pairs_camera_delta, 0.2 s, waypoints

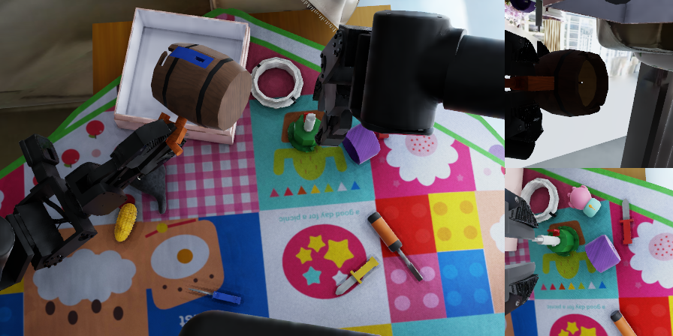R 103 -74 1021, -15 25 96, 0 97 -26, 29. L -116 -49 985, 80 -59 -11, -27 -18 -95, 16. Camera 1115, 0 -23 -97

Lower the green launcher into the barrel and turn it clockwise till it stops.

R: position x=-7 y=-16 z=-4 rotation rx=+1.4 ry=-2.4 rz=-3.9 grip=-2 | L: position x=-2 y=+9 z=-2 rotation rx=+7.7 ry=-4.6 rz=+4.1 grip=-16
